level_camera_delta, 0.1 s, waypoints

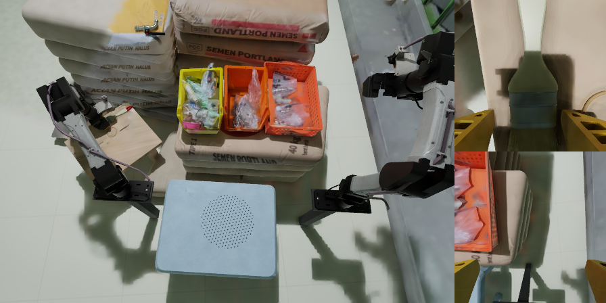R 487 660 488, -1 89 45, 100 3 -3, 94. L -590 1146 655, 20 97 15, 61 -1 -79, 57. Camera 954, 1 92 40, 100 -2 0

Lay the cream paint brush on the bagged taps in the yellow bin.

R500500500 L508502503499500500500
